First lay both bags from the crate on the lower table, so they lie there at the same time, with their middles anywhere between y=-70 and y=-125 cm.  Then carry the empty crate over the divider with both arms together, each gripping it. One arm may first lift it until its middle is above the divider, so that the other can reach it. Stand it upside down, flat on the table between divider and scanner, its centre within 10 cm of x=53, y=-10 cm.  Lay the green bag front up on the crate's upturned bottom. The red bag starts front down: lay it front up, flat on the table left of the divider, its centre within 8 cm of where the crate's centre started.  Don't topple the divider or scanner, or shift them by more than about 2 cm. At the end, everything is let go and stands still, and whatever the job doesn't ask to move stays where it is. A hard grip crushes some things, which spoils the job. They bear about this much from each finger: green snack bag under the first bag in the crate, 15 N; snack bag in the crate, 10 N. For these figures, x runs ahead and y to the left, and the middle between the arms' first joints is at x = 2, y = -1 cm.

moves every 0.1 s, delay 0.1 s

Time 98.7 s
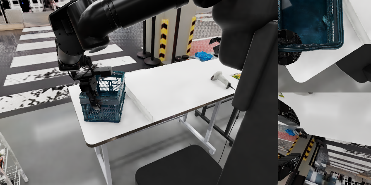C534 R627601543476550583458418537069e697544431 L449640425521598500496501400012e469528368

hold
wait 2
R489498495499497497500 L496487500501503503490
R479497489498494494500 L492475501501506506490
R463495481497489491500 L490467503501507507490
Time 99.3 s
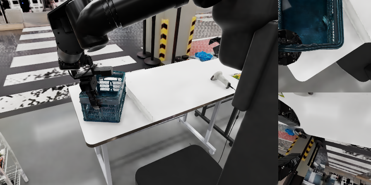C534 R623601540475553581452420537069e697544433 L448637423517599497492499400012e468526366

R453495476497486489500 L490464511503507506490
R447493473496484489500 L489467512504510506490
R447494472496484488500 L487470512504511506490
R447492474497484488500 L486473515503512505490
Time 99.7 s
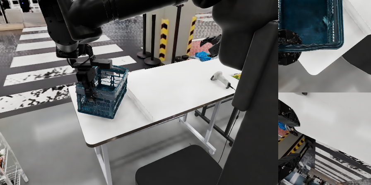C534 R605600530469562572431433529069e695544440 L443625425508600498478500402012e466520362

R446492473496485489500 L484476517503514504490
R447491474497485489500 L483479519504515504490
R446490474497484489500 L483480520504515504490
R447491475496484489500 L488481522504514504490
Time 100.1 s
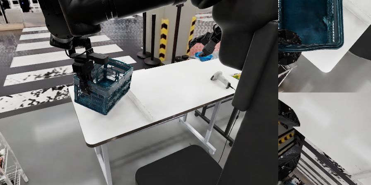C534 R585599517468573560415449516069e685550449 L437618429501600499457499410012e465518366

R446489476497485489500 L493483523505514503490
R447490476497485488500 L501486524506515503490
R446491475497485489500 L505488524506515504490
R447490476497485489500 L513491526507515504490
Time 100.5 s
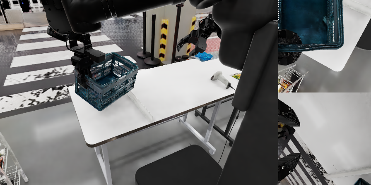C534 R564596506470582549406466498069e667557459 L436614437495600504438500421012e465517369

R447491475497484488500 L518492527507515504490
R447491476497485488500 L521494526507515504490
R448492476497485488500 L522495524507515504490
R448492476497485488500 L523495524507515504490
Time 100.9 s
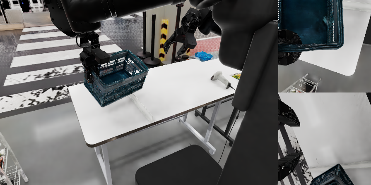C534 R541594493477590536404485476069e639557468 L444613447490598516421502439012e465517368

R449492476497485488500 L523495524507514504490e502505497
R455493479498487490500e445472522 L520495521506512504490e502506498
R463494484498489491500e455468522 L518496520506511503490
R474495492500492492500 L515496517505508501490
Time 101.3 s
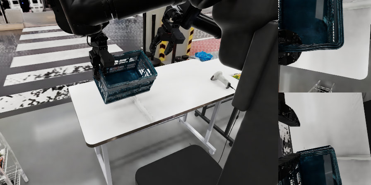C534 R526592484483595528408495461069e620552473 L450612454487596524412500452012e465518367

R480496493501494495500 L512496513503506501490
R491499496500497497500e488487507 L506496509502503501490
R498499499e497490507 L504497506
R500499504 L501497504
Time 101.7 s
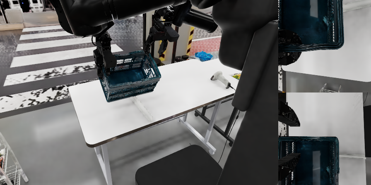C534 R521591482486595527410500456069e612546476 L453612456487596526410499457012e465519367

L501497503
L501497503
L501497503
L501497503
L501498503
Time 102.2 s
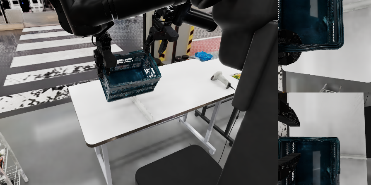C534 R521591482487595527410500456069e612545477 L453612457487596527410500457012e465519367

L500498502
hold
hold
hold
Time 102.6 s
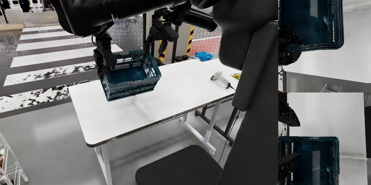C534 R521591482487595527410500456069e612545477 L453611457487595527410500457012e465519367

hold
R499509503
R498519505
R497534509500500499470
R497544512500500499470e500493506
R499538510500500499477e499490508
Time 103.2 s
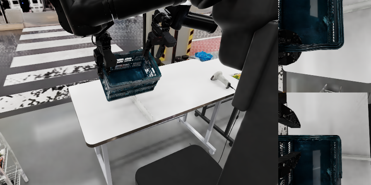C534 R518603485485595526410498456048e612545477 L453611457487595527410500457012e465519367

R501527511502500498491
R499518507
R499513503
R499505501500500500460
